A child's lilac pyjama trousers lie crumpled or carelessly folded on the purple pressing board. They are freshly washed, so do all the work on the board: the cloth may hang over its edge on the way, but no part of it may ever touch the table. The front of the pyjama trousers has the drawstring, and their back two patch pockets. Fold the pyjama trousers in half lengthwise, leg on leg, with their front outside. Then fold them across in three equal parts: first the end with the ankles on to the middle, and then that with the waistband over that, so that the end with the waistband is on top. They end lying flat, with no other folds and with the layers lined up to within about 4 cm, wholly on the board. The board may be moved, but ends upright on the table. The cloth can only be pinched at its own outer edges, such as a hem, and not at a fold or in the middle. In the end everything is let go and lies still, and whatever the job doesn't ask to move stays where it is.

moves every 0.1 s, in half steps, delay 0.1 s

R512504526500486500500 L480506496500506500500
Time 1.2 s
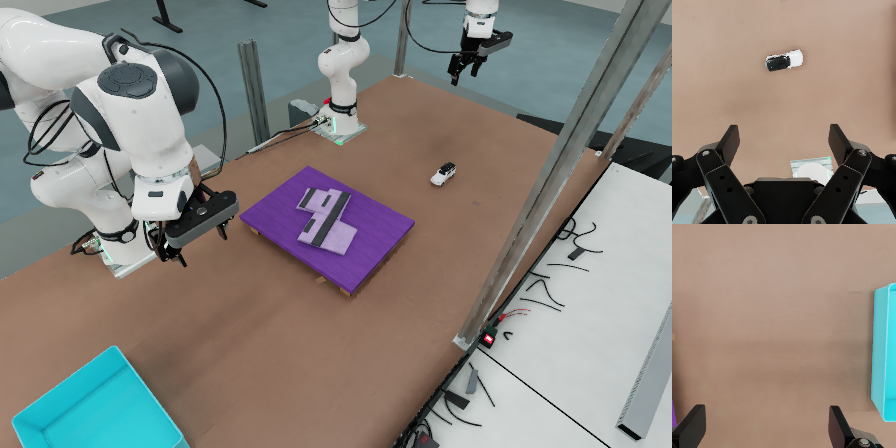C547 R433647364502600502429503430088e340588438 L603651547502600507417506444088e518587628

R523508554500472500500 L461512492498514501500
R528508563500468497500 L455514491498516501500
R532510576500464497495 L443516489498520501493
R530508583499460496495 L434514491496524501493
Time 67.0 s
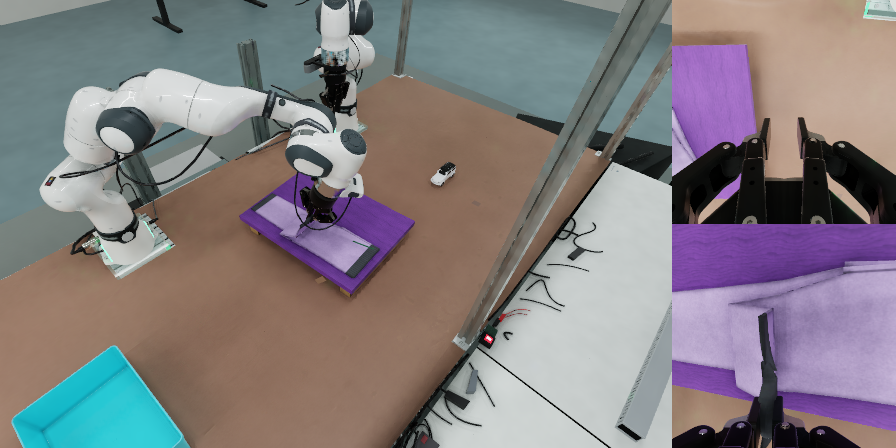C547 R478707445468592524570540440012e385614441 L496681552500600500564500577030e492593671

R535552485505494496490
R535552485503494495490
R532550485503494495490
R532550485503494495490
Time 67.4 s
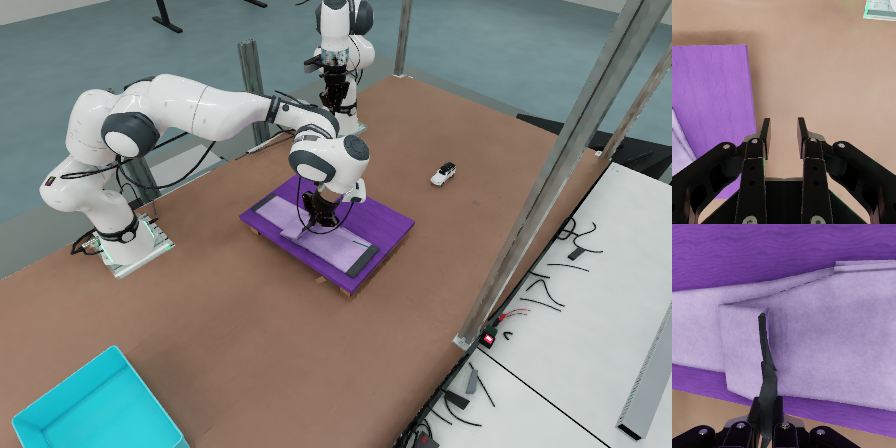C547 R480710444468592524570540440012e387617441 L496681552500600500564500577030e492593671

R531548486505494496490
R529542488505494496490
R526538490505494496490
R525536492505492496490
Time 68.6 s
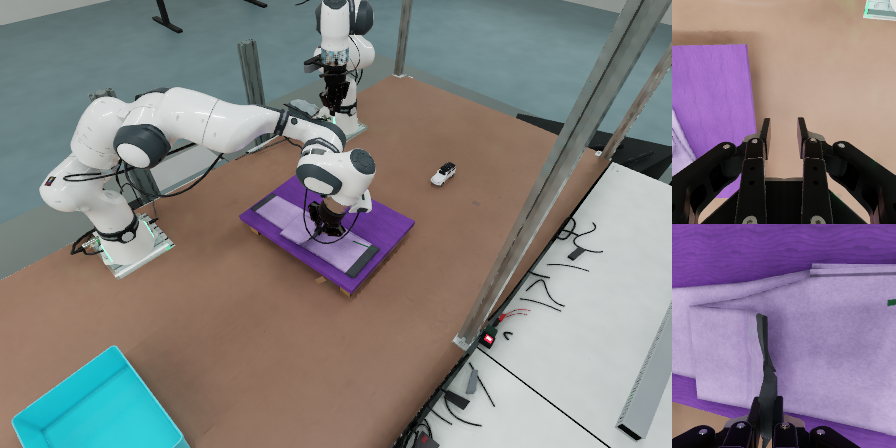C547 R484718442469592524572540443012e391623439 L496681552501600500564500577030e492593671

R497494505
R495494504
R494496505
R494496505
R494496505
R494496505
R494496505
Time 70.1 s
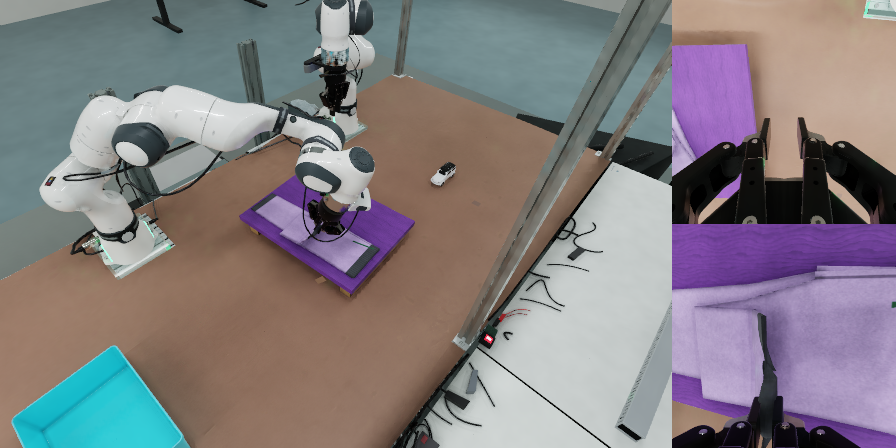C547 R483717443469592524572540443012e391622440 L496681552501600500564500577030e492593671

R503500497499500498518
R502500499500500500518
R502500499500500500518
R499500498500500500509
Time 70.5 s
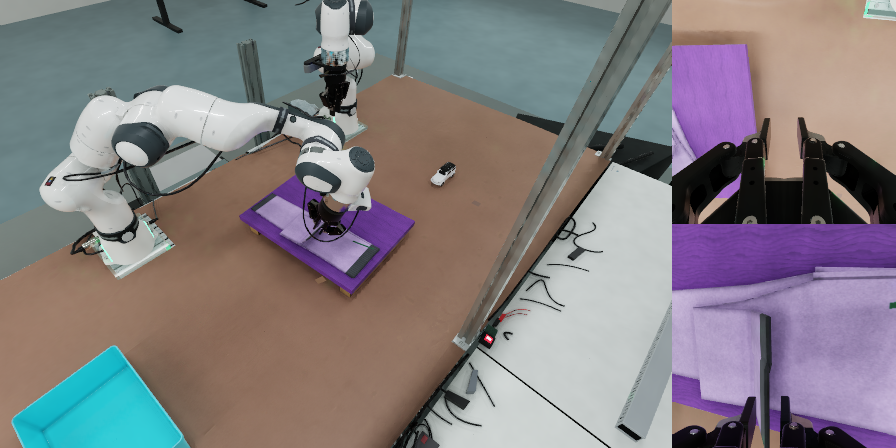C547 R484717443469592524572539443026e391622440 L496681552501600500564500577030e492593671

hold
hold
hold
hold
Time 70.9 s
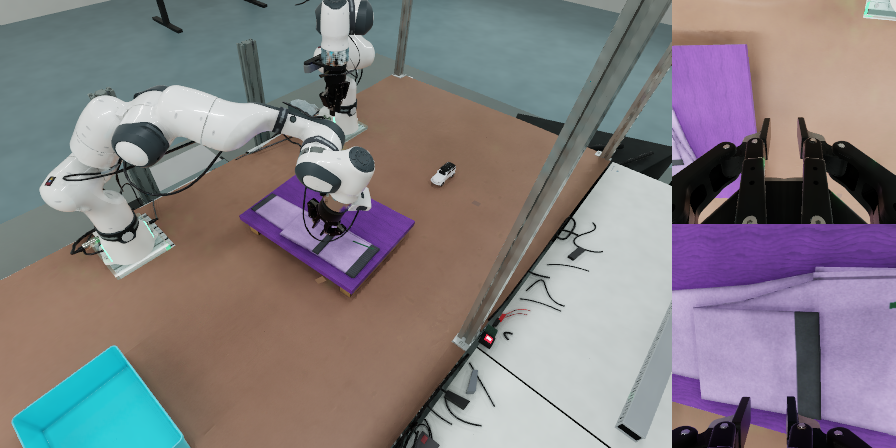C547 R484717443469592524572539443030e391622440 L496681552501600500564500577030e492593671

hold
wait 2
R509474492
R519448486
R495452507497500497500
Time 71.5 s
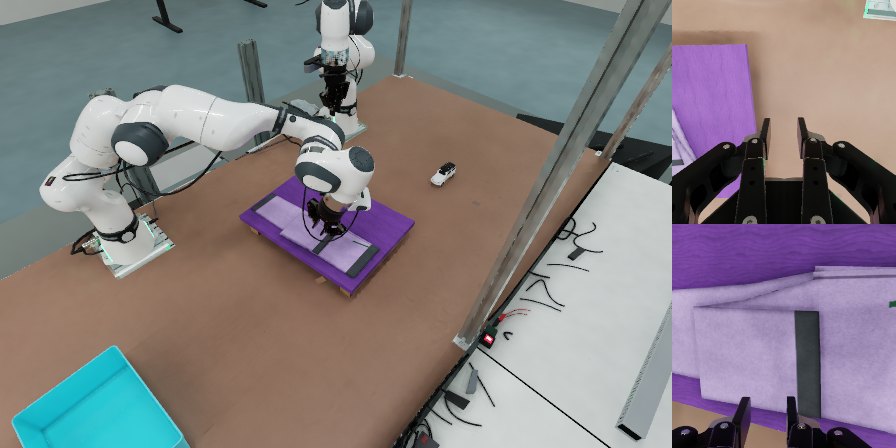C547 R484716442469592524572539443030e390621440 L496681552501600500564500577030e492593671

R470466529495500497500
R444486552493500495500
R427500569491502492500
R416504577491502492500
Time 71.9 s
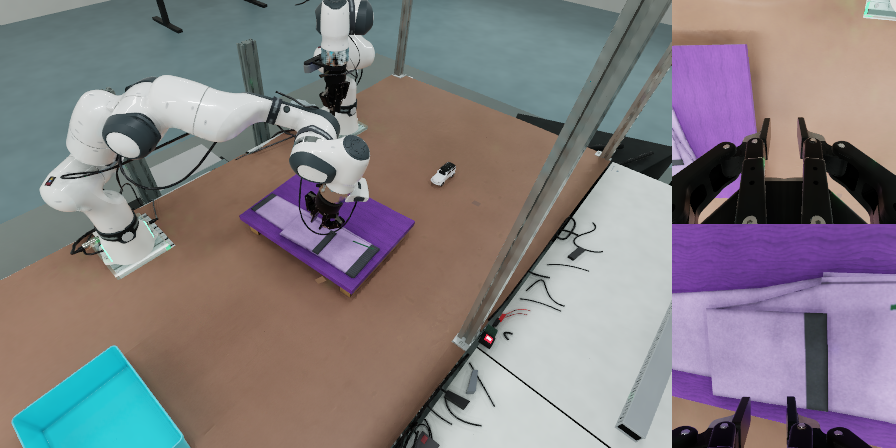C547 R482711445472593523573536442030e386615441 L496681552501600500564500577030e492593671

R409504575491502492500
R409502572489502491506
R410502568489502491506
R415502567489502491506
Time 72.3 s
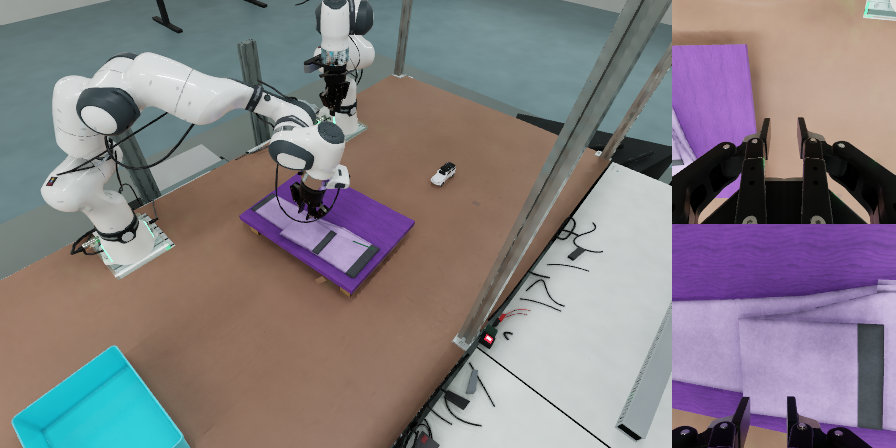C547 R471712456477595519575530441033e375604446 L496681552501600500564500577030e492593671

R418502567489502491500
R420502567488502489500
R422502566488502489500
R422500566488502489500
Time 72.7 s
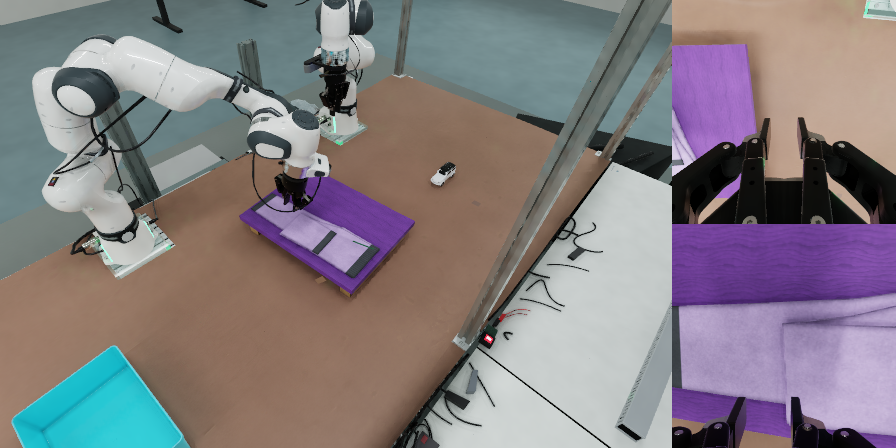C547 R459713466481597516575525439036e364596450 L496681552501600500564500577030e492593671

R423500564488502489500
R426498562488500489500
R429502562488500489506
R431508561489500491506
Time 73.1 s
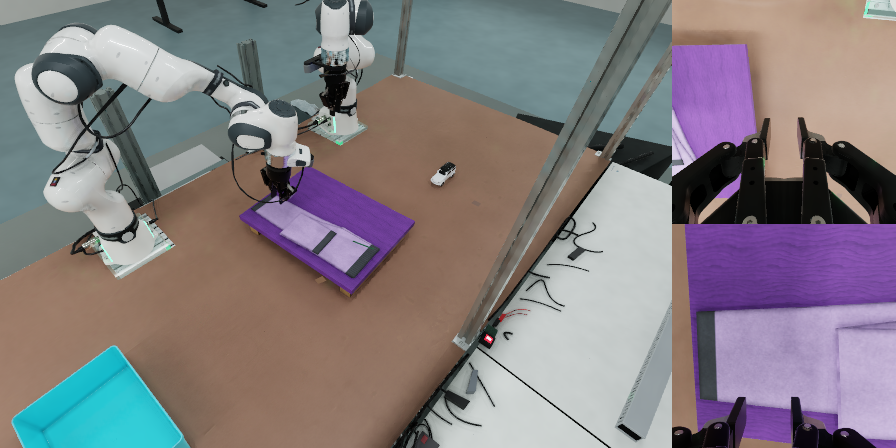C547 R448715477485598512575519437036e353591454 L496681552501600500564500577030e492593671

R437510555489500491506
R455506540493500492500
R467508532495500494500
R476508527496500495500
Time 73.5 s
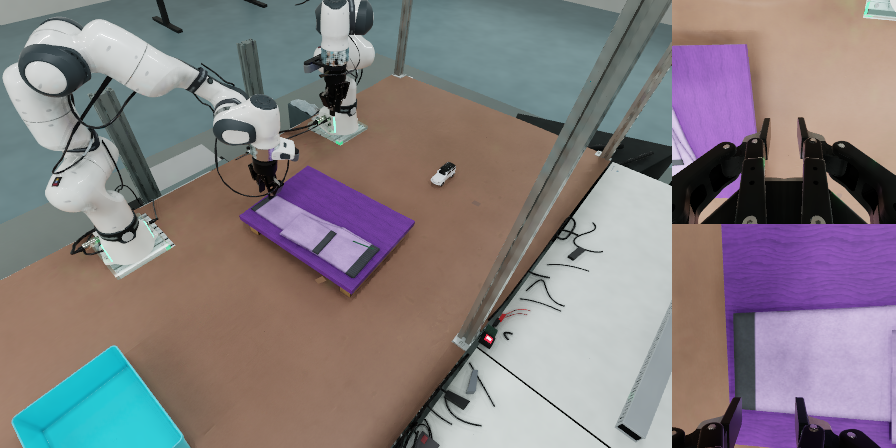C547 R438718484489599509575515436042e346589456 L496681552501600500564500577030e492593671

R480508528
R482508531
R487504530
R490500528
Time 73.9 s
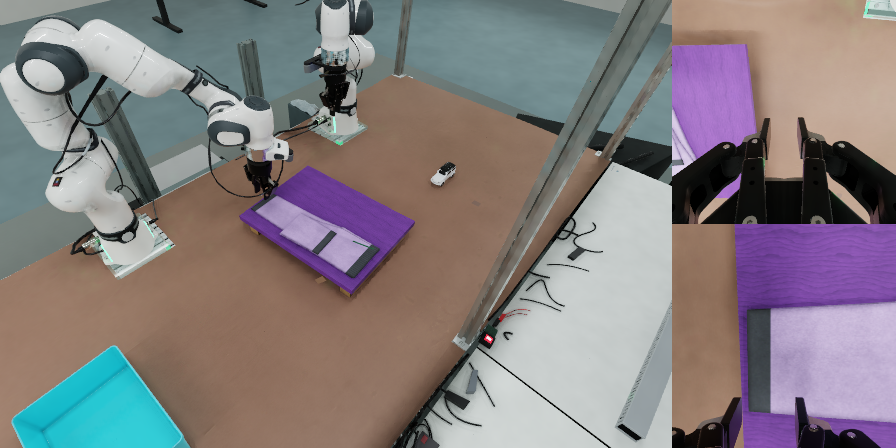C547 R434721487489599508575514436042e344588457 L496681552501600500564500577030e492593671

R491498526
R493496525
R491496526
R494494527
